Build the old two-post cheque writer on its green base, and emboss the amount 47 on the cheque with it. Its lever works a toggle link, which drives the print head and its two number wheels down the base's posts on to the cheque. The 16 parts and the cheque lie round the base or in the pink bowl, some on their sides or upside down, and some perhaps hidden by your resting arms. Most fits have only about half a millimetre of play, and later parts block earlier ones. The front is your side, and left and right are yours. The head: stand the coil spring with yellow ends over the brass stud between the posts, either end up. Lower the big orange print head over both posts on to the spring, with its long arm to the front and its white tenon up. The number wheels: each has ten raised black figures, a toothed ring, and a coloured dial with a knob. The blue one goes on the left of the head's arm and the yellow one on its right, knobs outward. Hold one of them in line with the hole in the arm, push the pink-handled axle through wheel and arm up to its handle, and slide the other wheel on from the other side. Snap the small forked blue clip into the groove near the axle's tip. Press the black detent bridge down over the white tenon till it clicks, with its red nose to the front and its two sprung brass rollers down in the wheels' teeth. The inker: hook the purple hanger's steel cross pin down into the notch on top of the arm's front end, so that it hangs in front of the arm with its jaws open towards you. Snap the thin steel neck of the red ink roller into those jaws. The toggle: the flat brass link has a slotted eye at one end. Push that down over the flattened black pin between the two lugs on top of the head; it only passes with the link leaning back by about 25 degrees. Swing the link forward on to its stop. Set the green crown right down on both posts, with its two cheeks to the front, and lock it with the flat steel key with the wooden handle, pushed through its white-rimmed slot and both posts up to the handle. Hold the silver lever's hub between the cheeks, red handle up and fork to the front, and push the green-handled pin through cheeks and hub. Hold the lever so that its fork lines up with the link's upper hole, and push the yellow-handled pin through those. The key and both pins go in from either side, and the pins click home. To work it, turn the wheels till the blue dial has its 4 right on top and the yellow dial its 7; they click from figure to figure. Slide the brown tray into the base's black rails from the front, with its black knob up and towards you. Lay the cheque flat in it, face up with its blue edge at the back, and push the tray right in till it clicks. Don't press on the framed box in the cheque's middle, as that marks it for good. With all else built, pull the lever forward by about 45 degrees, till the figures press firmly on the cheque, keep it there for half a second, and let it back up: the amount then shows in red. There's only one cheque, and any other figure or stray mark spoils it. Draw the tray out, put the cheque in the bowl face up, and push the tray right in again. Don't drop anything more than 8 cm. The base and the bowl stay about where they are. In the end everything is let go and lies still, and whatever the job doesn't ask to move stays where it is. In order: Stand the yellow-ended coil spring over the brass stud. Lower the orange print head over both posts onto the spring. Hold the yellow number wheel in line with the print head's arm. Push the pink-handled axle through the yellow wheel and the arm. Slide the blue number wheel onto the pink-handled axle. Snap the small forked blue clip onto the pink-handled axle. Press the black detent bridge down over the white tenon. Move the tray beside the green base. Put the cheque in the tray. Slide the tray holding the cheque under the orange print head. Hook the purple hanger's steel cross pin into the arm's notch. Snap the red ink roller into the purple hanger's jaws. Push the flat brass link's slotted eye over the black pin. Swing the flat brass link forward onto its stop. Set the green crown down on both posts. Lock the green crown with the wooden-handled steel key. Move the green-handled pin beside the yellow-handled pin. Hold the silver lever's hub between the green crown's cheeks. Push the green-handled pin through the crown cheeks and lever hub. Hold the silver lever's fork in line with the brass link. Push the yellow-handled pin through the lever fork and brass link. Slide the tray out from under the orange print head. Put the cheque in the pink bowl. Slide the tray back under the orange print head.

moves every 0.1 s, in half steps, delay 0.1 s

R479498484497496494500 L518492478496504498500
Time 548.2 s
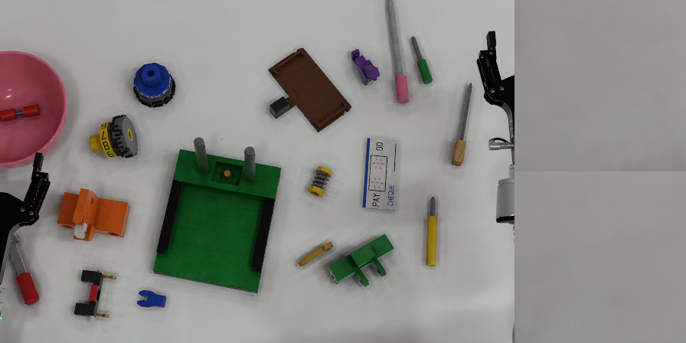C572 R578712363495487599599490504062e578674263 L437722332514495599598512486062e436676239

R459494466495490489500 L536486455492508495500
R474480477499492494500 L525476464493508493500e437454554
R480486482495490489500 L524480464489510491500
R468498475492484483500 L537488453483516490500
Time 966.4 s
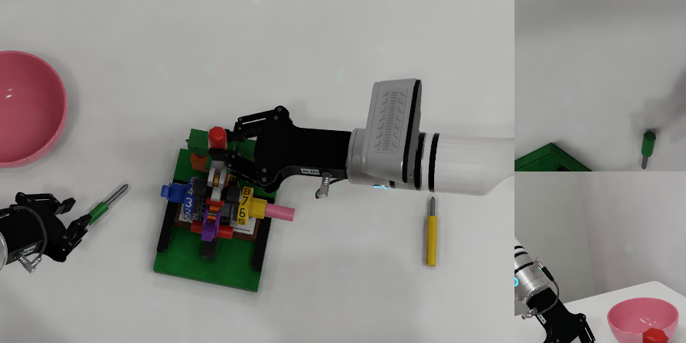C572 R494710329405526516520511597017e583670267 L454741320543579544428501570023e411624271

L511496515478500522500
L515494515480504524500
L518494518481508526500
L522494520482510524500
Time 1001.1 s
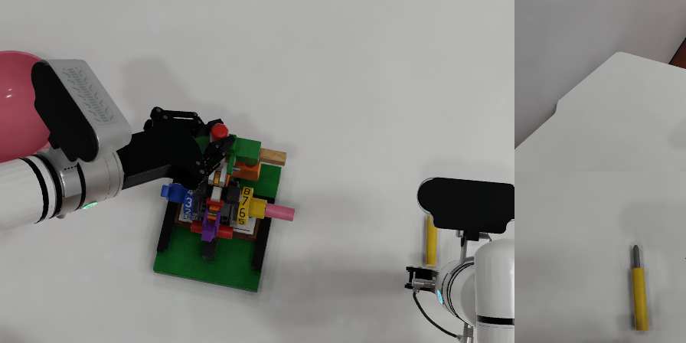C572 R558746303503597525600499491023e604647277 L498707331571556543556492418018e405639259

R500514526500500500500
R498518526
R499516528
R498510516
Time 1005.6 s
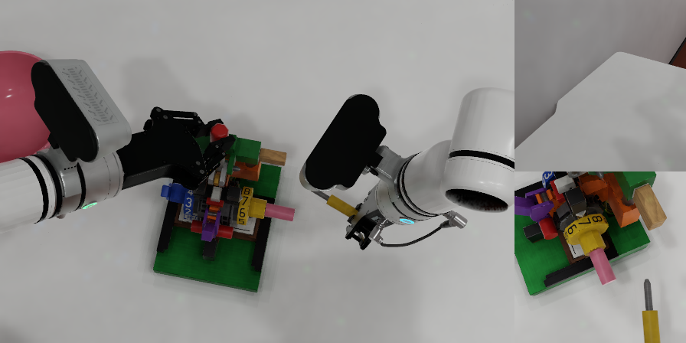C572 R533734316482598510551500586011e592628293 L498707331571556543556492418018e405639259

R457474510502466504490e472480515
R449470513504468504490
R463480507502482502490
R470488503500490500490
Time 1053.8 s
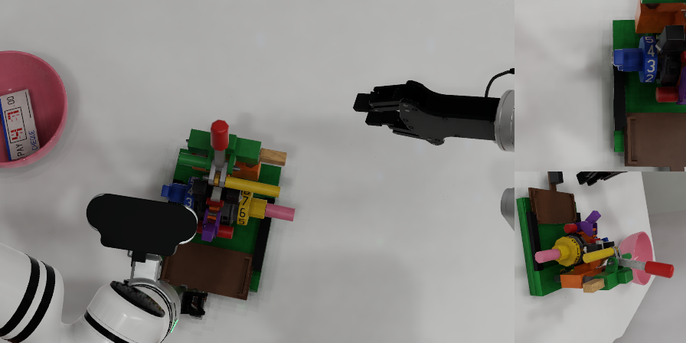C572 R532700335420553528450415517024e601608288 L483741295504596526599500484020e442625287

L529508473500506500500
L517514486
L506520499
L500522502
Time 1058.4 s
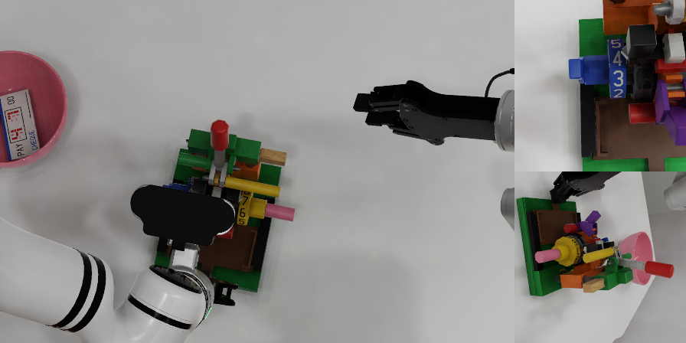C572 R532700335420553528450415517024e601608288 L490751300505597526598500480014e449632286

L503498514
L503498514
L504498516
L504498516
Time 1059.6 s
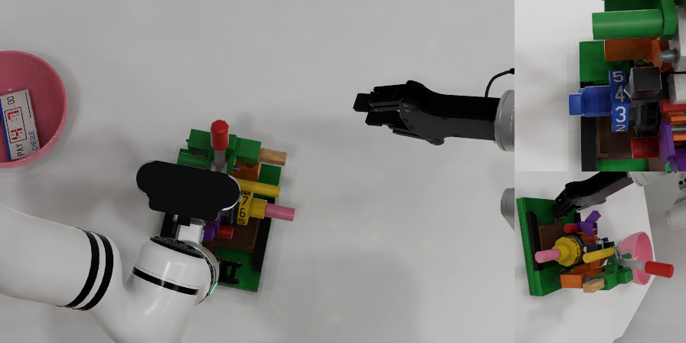C572 R532700335420553528450415517024e601608288 L491751306505596526598500480014e450631287

L501498506
L502498504
hold
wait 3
L502498504506500499500
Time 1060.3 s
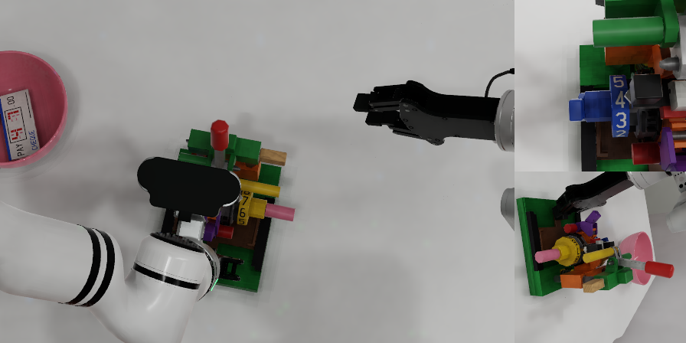C572 R532700335420553528450415517024e601608288 L491751307505597526598500480014e451631287

L501498506510500499500
L502500504512502499500
L501500506512502497500
L501500508508502499500
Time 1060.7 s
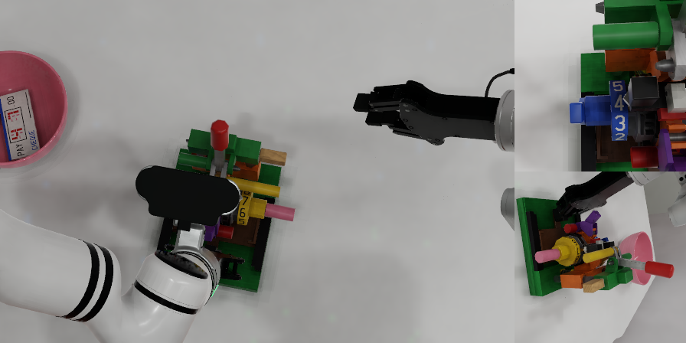C572 R532700335420553528450415517024e601608288 L492750309506594533598500481014e450633286

L501502508506502499500
L501500508
L501500506
L501500506
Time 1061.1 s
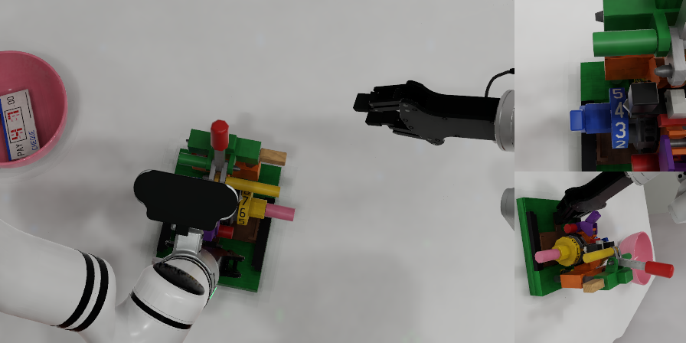C572 R532700335420553528450415517024e601608288 L492750310507593536598500480014e449634286

L501500508
L502500504
L500500500
hold
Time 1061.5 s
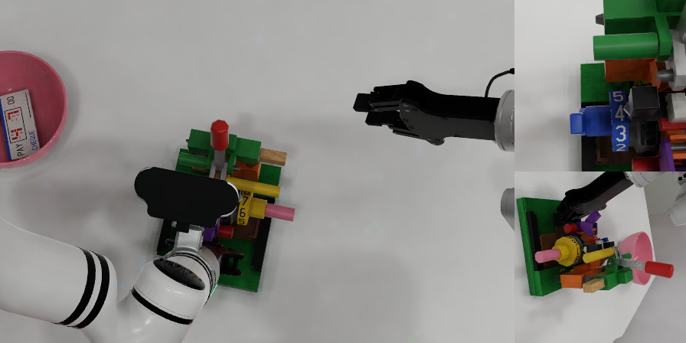C572 R532700335420553528450415517024e601608288 L492750311507593536598500480014e449634286

hold
hold
hold
hold
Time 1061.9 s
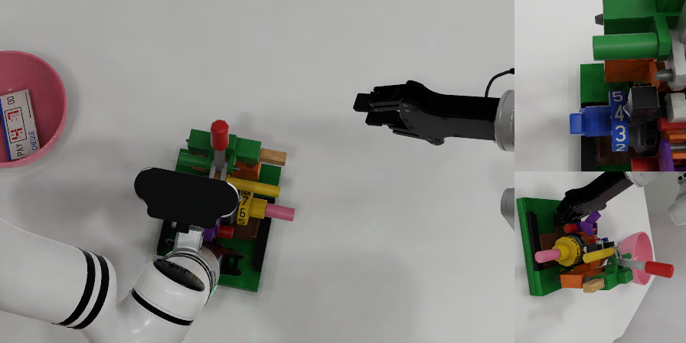C572 R532700335420553528450415517024e601608288 L492750311507593536598500480014e449634286

hold
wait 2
L498502498498500500490
L498502496
L498502496498498500514
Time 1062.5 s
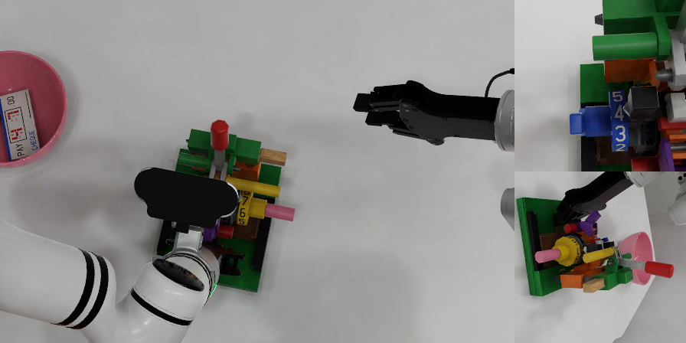C572 R532700335420553528450415517024e601608288 L492750311508593536598500480014e449634286

L498502496498498500512
L498502498498498502509
L498502498
hold
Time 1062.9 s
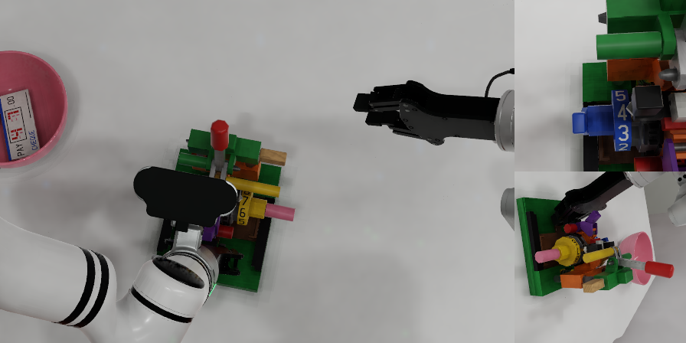C572 R532700335420553528450415517024e601608288 L491750311507593535598500480024e449634286

L500500496
L500500496
hold
hold
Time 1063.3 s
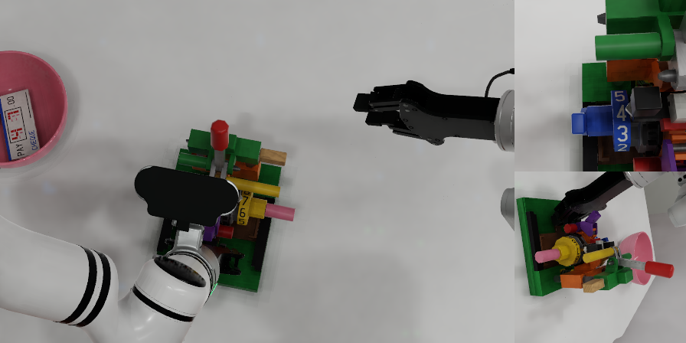C572 R532700335420553528450415517024e601608288 L492750311507593535598500481024e449634286

hold
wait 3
L497480490
L496458482
L480450478
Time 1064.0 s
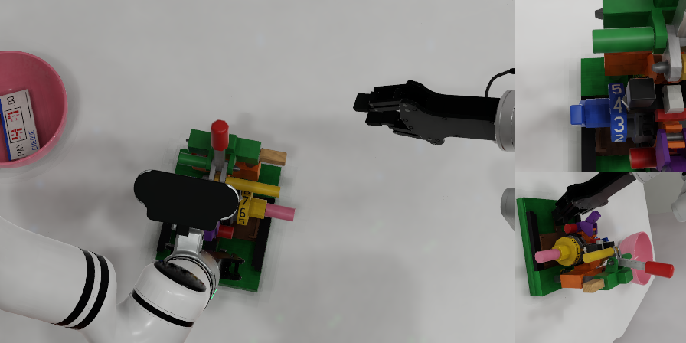C572 R532700335420553528450415517024e601608288 L492748308507594534598500481024e448632286

L466452475
L448460477
L439464482
L435470486
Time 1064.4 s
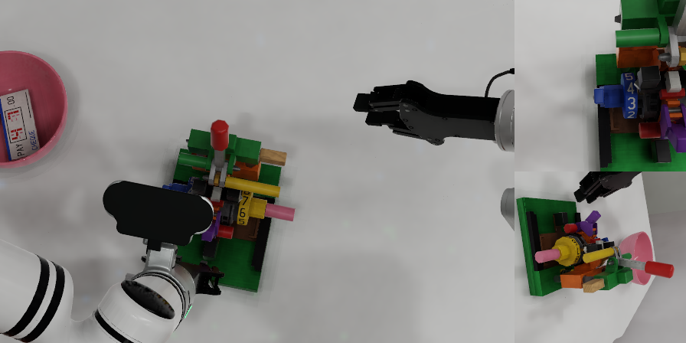C572 R532700335420553528450415517024e601608288 L485738303507594535598500480024e441626287

L457482492
L465486493
L467486491502500498500
L465488491
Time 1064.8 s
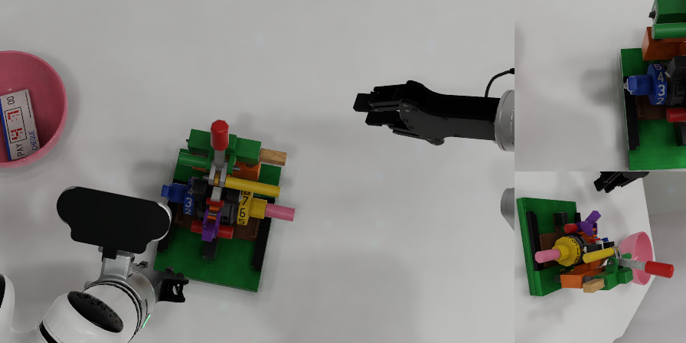C572 R532700335420553528450415517024e601608288 L477734300508593535598500480024e433622285

L471490493
L478492496
L482494496
L484494495
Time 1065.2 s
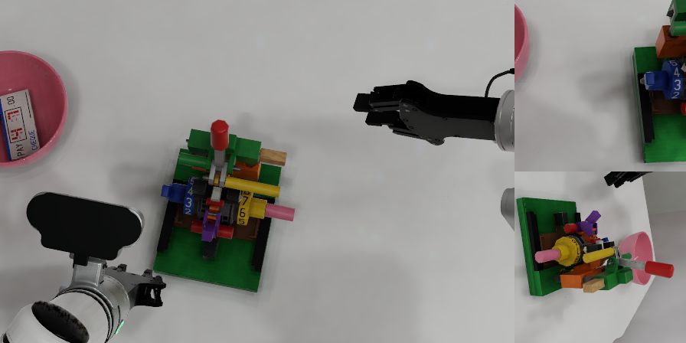C572 R532700335420553528450415517024e601608288 L472732299508593536598500480024e428620283

L484494495
L484496495
L484496495
L488498497
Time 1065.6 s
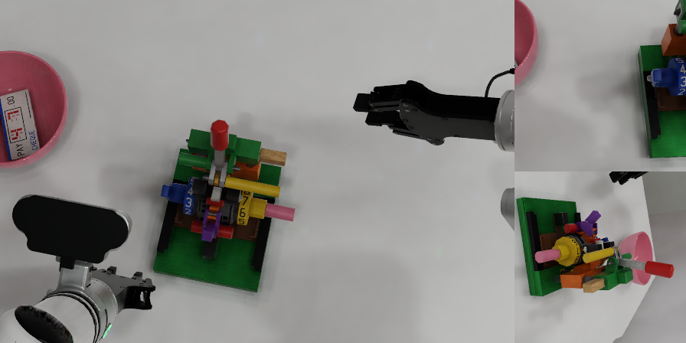C572 R532700335420553528450415517024e601608288 L469731298508593536598500480024e425618282

L494500499
hold
hold
hold
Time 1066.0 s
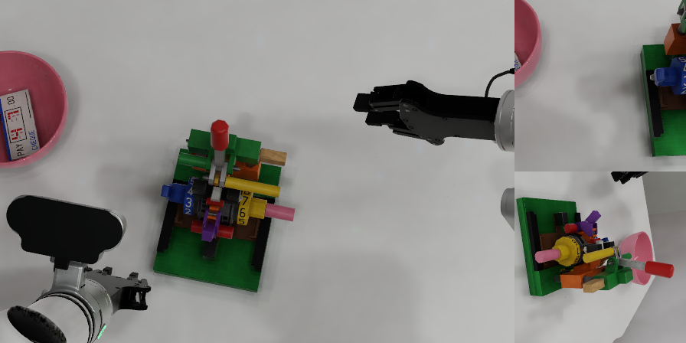C572 R532700335420553528450415517024e601608288 L468730298508593536598500480024e424618282

hold
hold
hold
hold
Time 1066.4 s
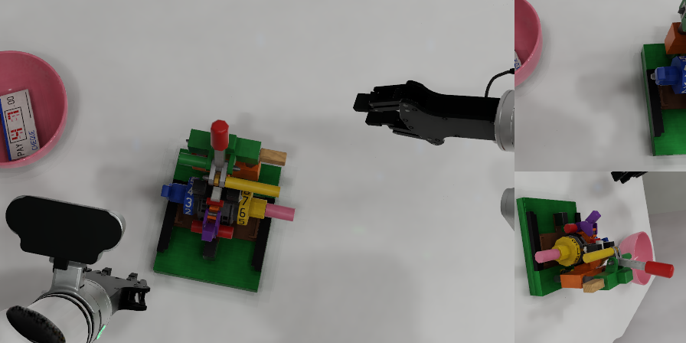C572 R532700335420553528450415517024e601608288 L468731298508593536598500480024e424618281

hold
hold
hold
hold
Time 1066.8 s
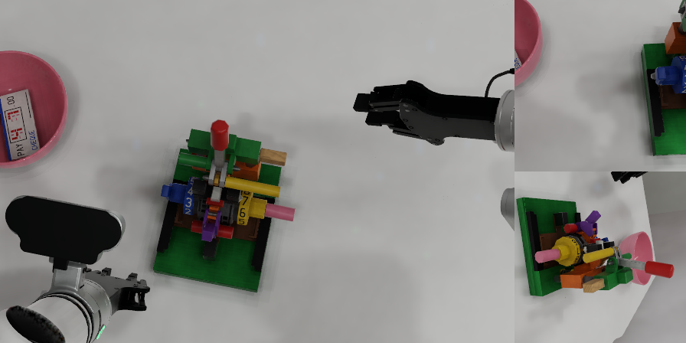C572 R532700335420553528450415517024e601608288 L468731298508593536598500480024e424618281

hold
hold
hold
hold
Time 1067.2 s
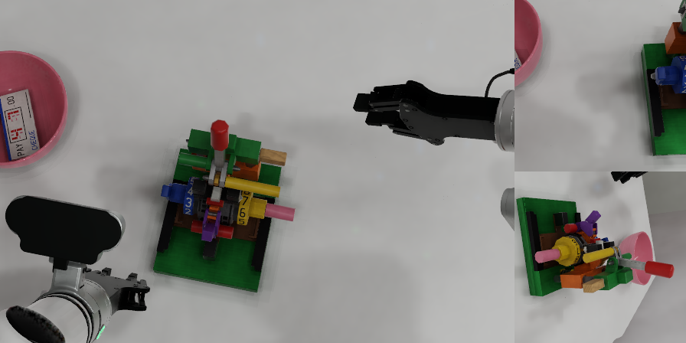C572 R532700335420553528450415517024e601608288 L468731298508593536598500480024e424618281

done
